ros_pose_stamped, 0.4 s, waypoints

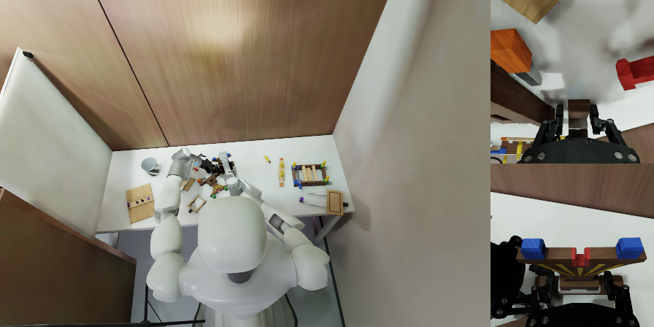R 636 73 45, 84 23 -49, 26 -96 0, 63. L 629 128 19, 15 -52 -84, 96 27 1, 33. Camera -136 -29 1298, 52 -2 -85, -7 -100 -3
right_pose: {position: {x: 0.6358, y: 0.0727, z: 0.0448}, orientation: {x: -0.857, y: -0.114, z: -0.498, w: 0.068}}
right_gripper: {position: 0.0631}
left_pose: {position: {x: 0.6286, y: 0.1277, z: 0.0194}, orientation: {x: 0.579, y: 0.765, z: -0.168, w: 0.227}}
left_gripper: {position: 0.0331}

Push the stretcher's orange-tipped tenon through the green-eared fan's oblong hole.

right_pose: {position: {x: 0.6075, y: 0.0639, z: 0.0615}, orientation: {x: -0.857, y: -0.113, z: -0.498, w: 0.067}}
right_gripper: {position: 0.0643}
left_pose: {position: {x: 0.6257, y: 0.1465, z: 0.0494}, orientation: {x: 0.578, y: 0.765, z: -0.167, w: 0.229}}
left_gripper: {position: 0.0326}
